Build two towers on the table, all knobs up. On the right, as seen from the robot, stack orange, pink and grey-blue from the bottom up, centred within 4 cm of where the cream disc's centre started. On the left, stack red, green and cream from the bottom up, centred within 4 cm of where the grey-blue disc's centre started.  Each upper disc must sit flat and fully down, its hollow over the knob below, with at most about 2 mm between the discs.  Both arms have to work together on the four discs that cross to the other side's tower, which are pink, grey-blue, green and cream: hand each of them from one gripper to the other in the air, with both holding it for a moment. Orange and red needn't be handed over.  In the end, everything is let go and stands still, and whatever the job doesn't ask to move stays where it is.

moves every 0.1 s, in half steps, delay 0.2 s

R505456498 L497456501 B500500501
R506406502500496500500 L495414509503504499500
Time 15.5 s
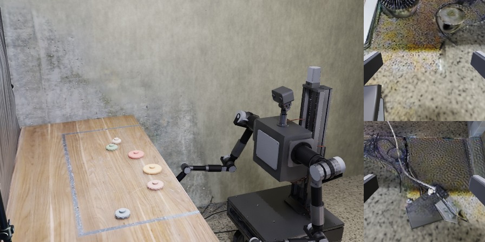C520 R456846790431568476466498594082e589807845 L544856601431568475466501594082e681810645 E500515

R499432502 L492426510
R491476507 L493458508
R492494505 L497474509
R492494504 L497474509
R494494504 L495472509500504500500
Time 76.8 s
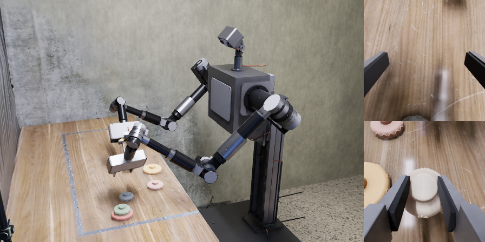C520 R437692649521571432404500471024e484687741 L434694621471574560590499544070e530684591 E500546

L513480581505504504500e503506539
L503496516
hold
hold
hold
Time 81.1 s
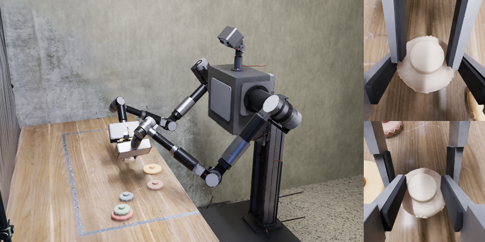C520 R437692649521571432404500471030e483686741 L436696652473571565592499540051e533686584 E500546

hold
R495472513
R491446524
R483428547499500502513
R479422565500500500513e454478528
R483452541e468486524
R491488514
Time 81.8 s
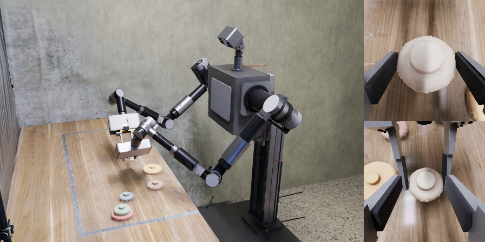C520 R435679658522570432404501470042e480684742 L436696651473571565592499540051e533686584 E500546

hold
hold
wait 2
L494502476498498499490e503498492
L482512415496496499490e504492476
L473518339492492497490e508486454
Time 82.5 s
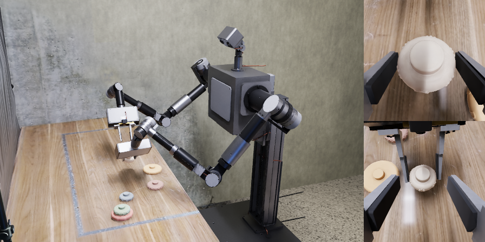C520 R434676660521570432404500471042e476682745 L436697650473571565592499540051e533685582 E500546

L474516278492488497490e511478436
L487506247496486499490e514472426
L508494241501488498490e516468425
L529484262504490501490e515466429
L537476298507490505490e518470438
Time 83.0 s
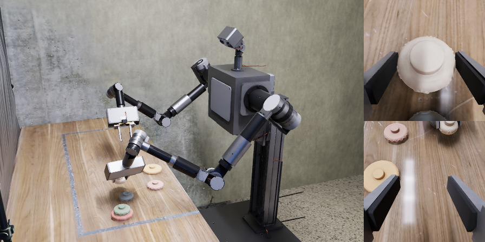C520 R434676660521570432404500471042e476682745 L433701594469575559588499547051e536681569 E500546

L537476350507494505490e515474452
L526482411505496504490e508482471
L510490467e504492489
L502498494
hold
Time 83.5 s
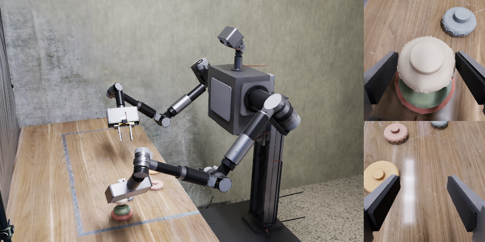C520 R434676659521570432404500471042e476682745 L441696561464571561586500552051e539676558 E500546

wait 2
L501500498
L501504496
L501504496
L501504496
L501504496
L501504496
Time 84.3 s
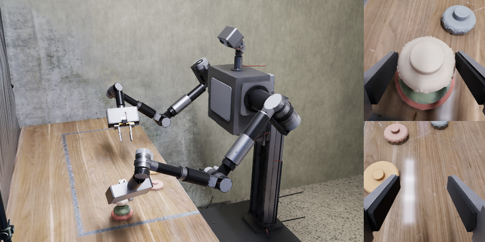C520 R434676659521570432404500471042e476682744 L441697560464571561586500551051e540676557 E500546

L501506496
L502506494
L501504496
L501504498
L500506500
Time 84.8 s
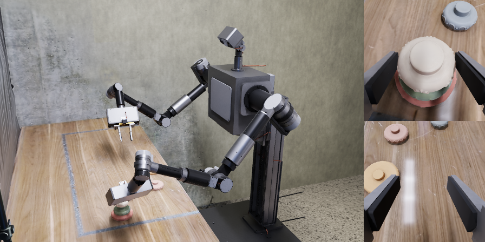C520 R434676659521570432404500471042e476682744 L442698559464571560586500551051e540676557 E500546

L501506498
L501506498
L500504500
L500504500
L500506500
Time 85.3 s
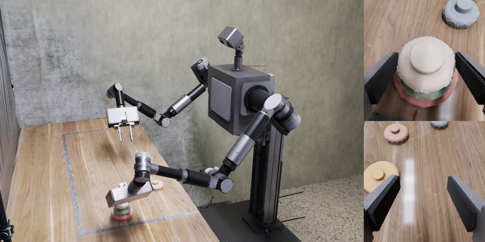C520 R434676659521570432404500471042e476682744 L442700559464571561586500551051e541676557 E500546

L502506501
L502504501
L500506500
L500506500
L500506500
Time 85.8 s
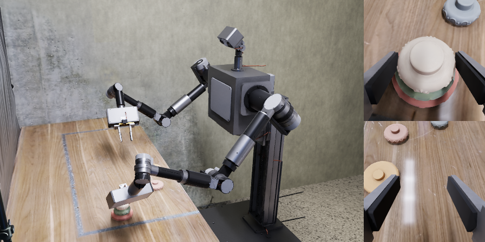C520 R434676659521570432404500471042e476682744 L442701559464571561586500551051e541677557 E500546

L500506500
L500506500
L501506498
L501506498
L501506498
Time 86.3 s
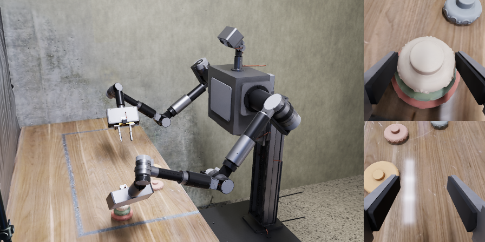C520 R434676659521570432404500470042e476682744 L442702559463570561586500551051e541677557 E500546

L500500500
L500500500
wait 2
L501498498500500500514
L501496498500500500514
L501498498500500500508
hold
L500478500
L500456500
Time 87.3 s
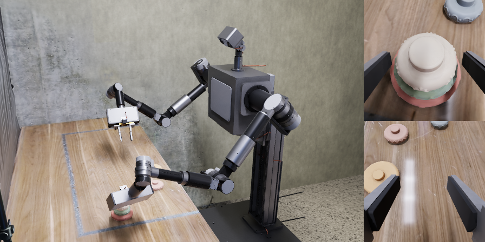C520 R434676659521570432404500470042e476682744 L442702559464571561586500551065e541676557 E500546

L498438499500500500518
L498430499500500500518
L498456499500500500505
L498486499
hold
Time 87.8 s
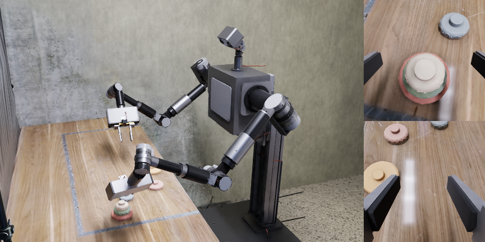C520 R434676659521570432404500470042e476683744 L441689559464570561586500551083e539673556 E500546

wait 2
R510514495500502500500e515514501
R543552488502506501500e551546500
R584590480502510501500e597578502
R617604477502512501500e630592505
R628590481501512498500e642584507
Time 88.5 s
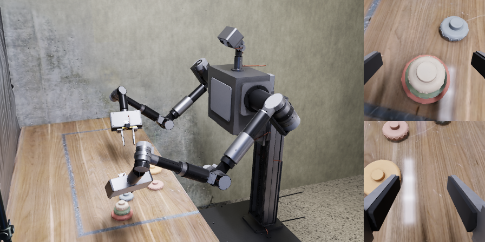C520 R442686657517571432403499475042e486690745 L442689559464571561586500551083e538672556 E500546

R616564487497510497500e627562508
R577534492496506499500e586536508
R535514498e537514503
R509502499
R500500500
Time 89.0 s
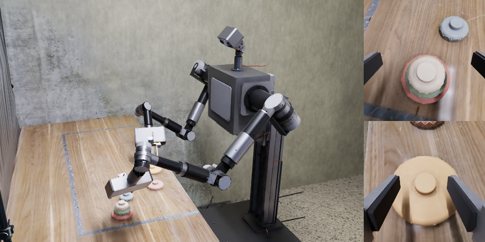C520 R466701654513570430402500482042e511705746 L442689559464571561586500551083e538672556 E500546

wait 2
R499502497
R499504497
R499506497e476506525
R499506497e469506531
R496510500
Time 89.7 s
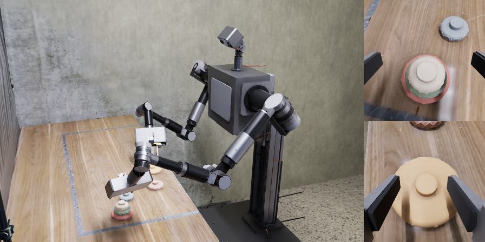C520 R465701653513570430402500483042e511705747 L442689559464571561586500551083e538672556 E500546

R496508499
R499506497
R499506497e478502524
R500506496e473502528
R496510500
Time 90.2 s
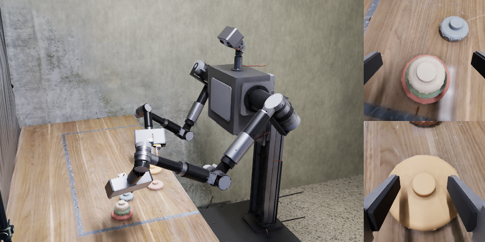C520 R465703653513570430402500483042e508706751 L442689559464571561586500551083e538672556 E500546

R498506499
R501506498
R501506496e486500514
R501506496e483500517
R498508499
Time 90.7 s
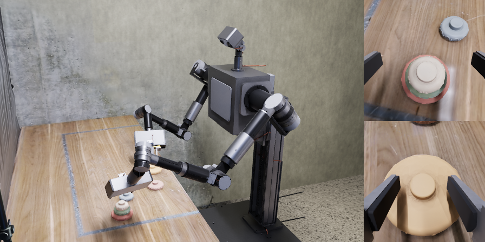C520 R465705652513570430402500482042e505707754 L442689559464571561586500551083e538672556 E500546

R499506497
R499504497
hold
Re491498507
Re491498507
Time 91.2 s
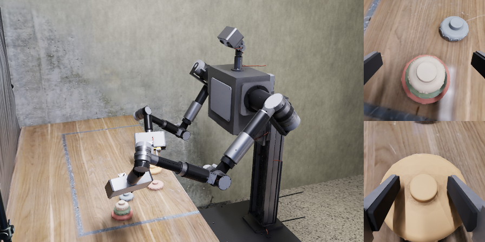C520 R465706651513570430402500483042e503707756 L442689559464571561586500551083e538672556 E500546

hold
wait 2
R501502498
R501504498
R500502500500500500460
R500500500500500500460
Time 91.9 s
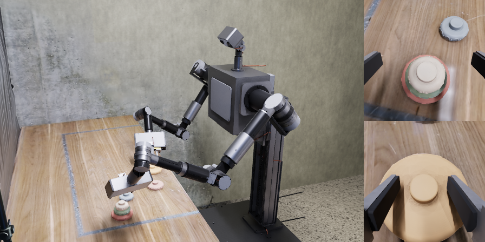C520 R465707651513570430402500482042e503707757 L442689559464571561586500551083e538672556 E500546

R500500500500500500477
R500500500500500500477
R500500500500500500477
R500484500
R500468500
R500440500e464478489
R498420499e451470482
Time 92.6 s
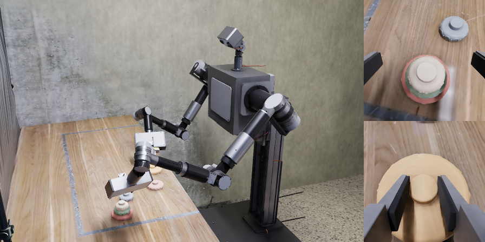C520 R465705651513571431402501482024e501706757 L442689559464571561586500551083e538672556 E500546

R496448499
R499482497
hold
hold
hold
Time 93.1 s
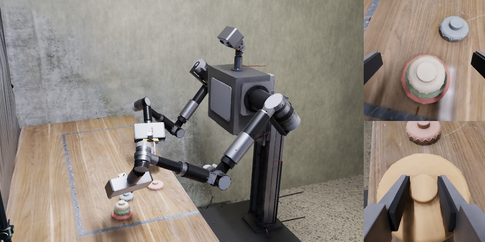C520 R464694651512570430402500482024e495702755 L442689559464571561586500551083e538672556 E500546

R485504512e494498504
R446516542504502500490e484496515
R396528585508504501490e467494531
R361534628511504500490e455492547
R344534662509504499490e446488561
R346524686e444484571
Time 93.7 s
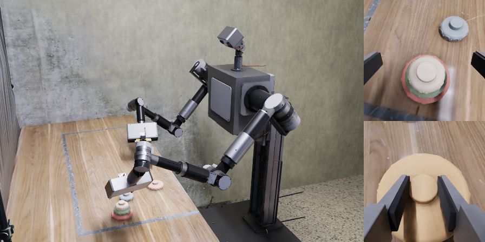C520 R451699664512573433401501483024e491702759 L442689559464571561586500551083e538672556 E500546

R358514701e445480576
R379502703497502497490e446476576
R405490689492500497490e452474574
R430482662489500500490e463476565
R453482623490500503490e475482550
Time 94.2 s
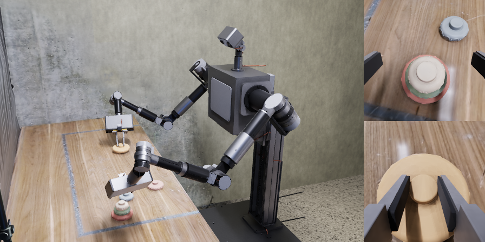C520 R413704718513574434401503483024e477698778 L442689559464571561586500551083e538672556 E500546

R475488574495500502490e485488531
R492494529e493494512
R498498506
hold
hold
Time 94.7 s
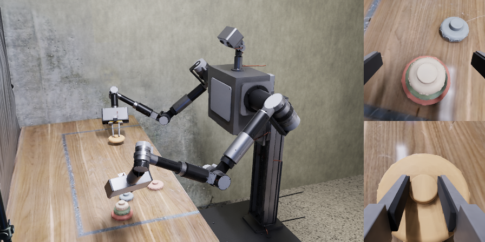C520 R407702736512571431401501483024e473695787 L441689560464571561586500551083e538672556 E500546

hold
R499500502
R499502504
R499504504
R499506504
R498506506
R498504506
R500504506
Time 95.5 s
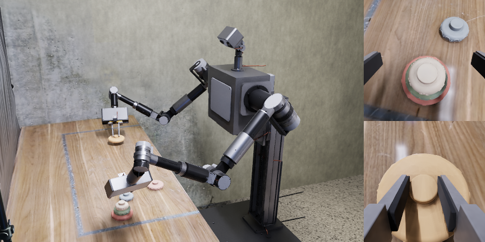C520 R406702736512571431401500483024e473695787 L441689560464571561586500551083e538672556 E500546

R501504504
R499506502
R500506500
R500506500
R499504502
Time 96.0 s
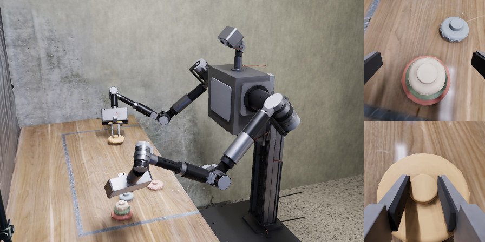C520 R406703737512571430401500483024e473695788 L441689560464571561586500551083e538672556 E500546

R499506502
R500506500
R500506500
R500504500
R500506500
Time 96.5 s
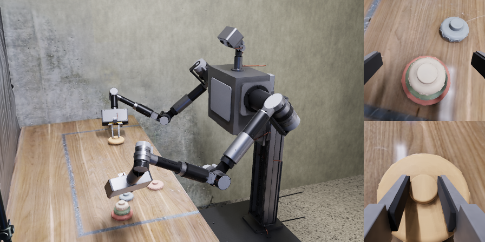C520 R406705737512571430401500483024e474695788 L441689560464571561586500551083e538672556 E500546

R500506500
R500506500
R500508500
R500508500
R499506502
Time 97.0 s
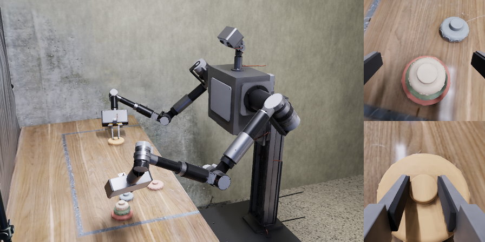C520 R406706737512571430401500483024e474696788 L441689560464571561586500551083e538672556 E500546

R500500500
R500500500
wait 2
R500496500500500500514
R500492500500500500514
R500494500500500500508
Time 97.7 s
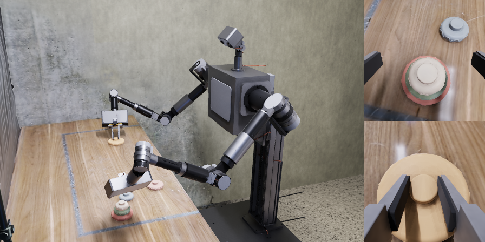C520 R405707737512570430401500483029e474696788 L441689560464571561586500551083e538672556 E500546

hold
R500478500
R500458500
R498440499500500500504
R498430499
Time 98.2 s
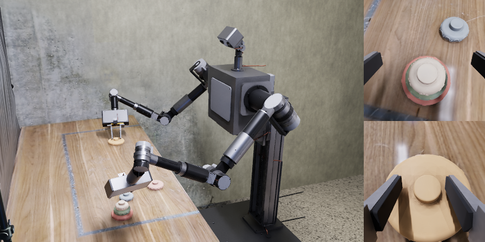C520 R406703737513571431402501483039e473695788 L441689560464571561586500551083e538672556 E500546

R497456501
R497486501
hold
hold
hold
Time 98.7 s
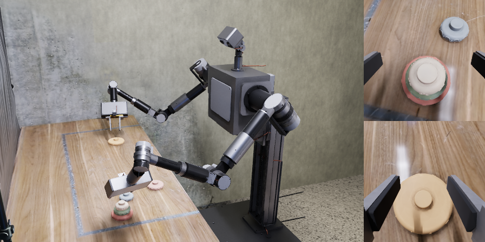C520 R406693737512571430402500482042e469691786 L441689560464571561586500551083e539673556 E500546

L503502503497500501500e506506500
L507508515e515518501
L515518535494500500500e528532500
L526526558492502499500e540546500
L538532582494506500500e551554501
L551536606496510501500e559558502
L566538624498514499500e564558504
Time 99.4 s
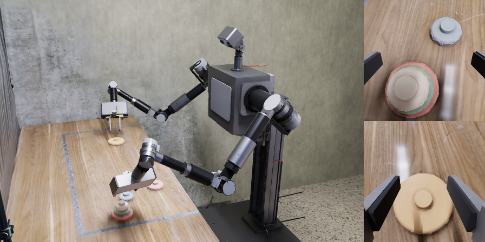C520 R406693737512571430402500482042e469691787 L446694572464573558587503550083e546681556 E500546

L579536633503516499500e566554505
L586528633504516499500e564548506
L587522619505514498500e556540505
L572514594505512498500e543528505
L547510558505508498500e526516503
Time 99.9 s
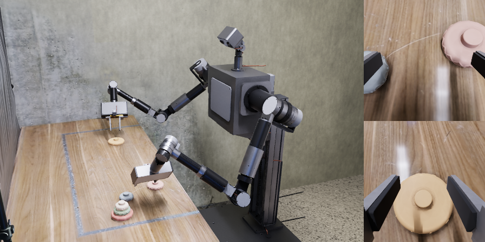C520 R406693737512571430402500483042e469691787 L465701605472572564592501538083e560693557 E500546

L520504522e510506502
L503500503
hold
hold
hold
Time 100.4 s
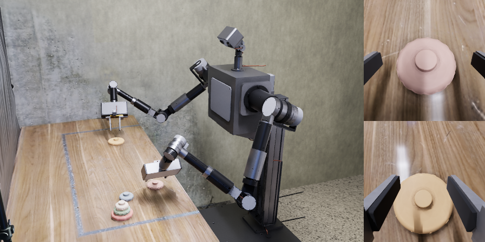C520 R406693737512571430402500483042e469691787 L471702613476571566594500535083e565697558 E500546

L501512503
L500524506
L500524506
L499522508
L497524509
L496524511
L499518508
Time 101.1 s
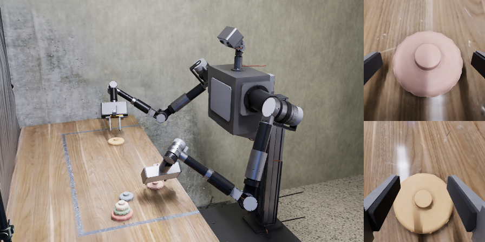C520 R406693737512571430402500483042e469691787 L470708614475571566593500536083e567698559 E500546

L501512504
L499504502500500500460
L499500502500502500460
L500500500500502500460
L500500500500500500460
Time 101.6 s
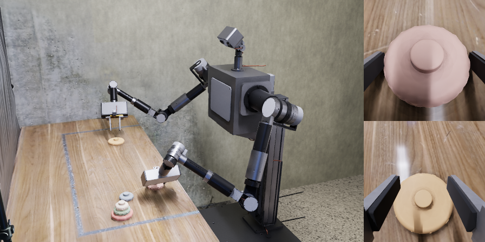C520 R406693737512571430402500483042e469691787 L470711615475571566593499535075e567699560 E500546

L500498500500500500460
L500482500
L500468500
L500440500
L498420499
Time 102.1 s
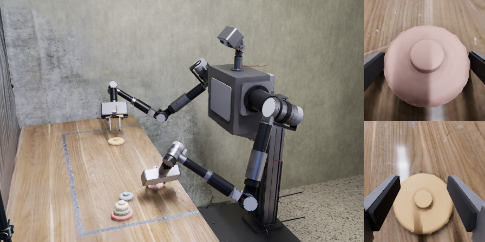C520 R406693737512571430402500482042e469691786 L470709615476571566594499535075e566699560 E500546

L496448499
L498484499
hold
hold
hold
